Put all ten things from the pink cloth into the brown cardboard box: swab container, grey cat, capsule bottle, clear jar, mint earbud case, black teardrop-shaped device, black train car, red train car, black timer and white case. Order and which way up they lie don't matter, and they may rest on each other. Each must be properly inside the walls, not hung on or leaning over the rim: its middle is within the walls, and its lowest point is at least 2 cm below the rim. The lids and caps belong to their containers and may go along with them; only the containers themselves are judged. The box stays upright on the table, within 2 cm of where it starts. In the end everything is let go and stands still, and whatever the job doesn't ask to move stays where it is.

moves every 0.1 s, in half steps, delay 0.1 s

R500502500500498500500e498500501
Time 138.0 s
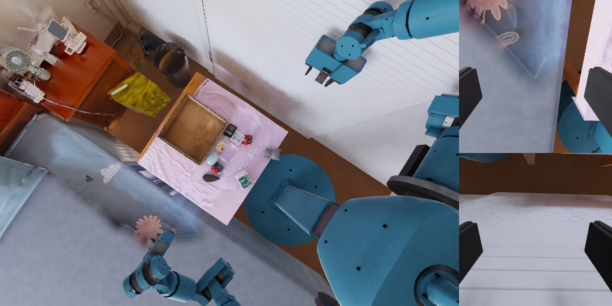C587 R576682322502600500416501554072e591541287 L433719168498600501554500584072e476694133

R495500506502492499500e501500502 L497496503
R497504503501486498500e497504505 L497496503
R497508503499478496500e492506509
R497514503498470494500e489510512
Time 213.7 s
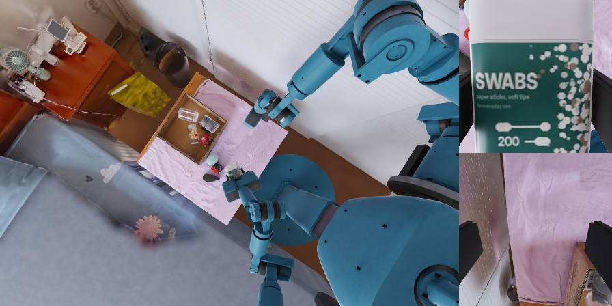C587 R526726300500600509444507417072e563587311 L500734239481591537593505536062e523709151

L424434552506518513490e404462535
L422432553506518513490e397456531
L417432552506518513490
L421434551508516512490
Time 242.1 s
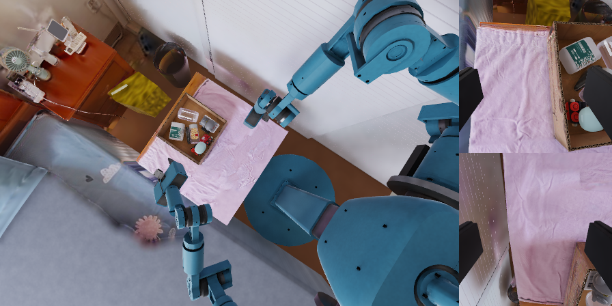C587 R526726300500600509444507417072e563587311 L433715244461579548560482578071e471688141

hold
hold
hold
hold
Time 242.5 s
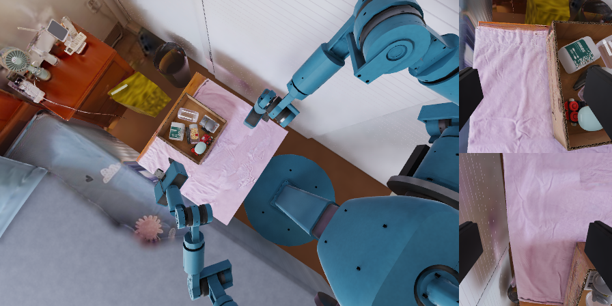C587 R526726300500600509444507417072e563587311 L433715244461579548560482578071e471688141

hold
hold
hold
hold
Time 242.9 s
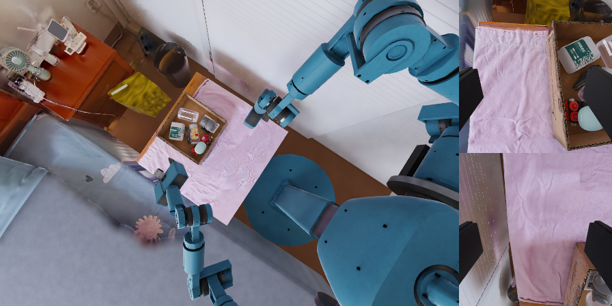C587 R526726300500600509444507417072e563587311 L433715244461579548560482578071e471688141

hold
hold
hold
hold
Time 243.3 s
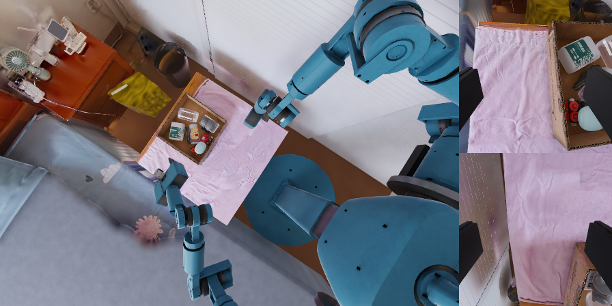C587 R526726300500600509444507417072e563587311 L433715244461579548560482578071e471688141

done
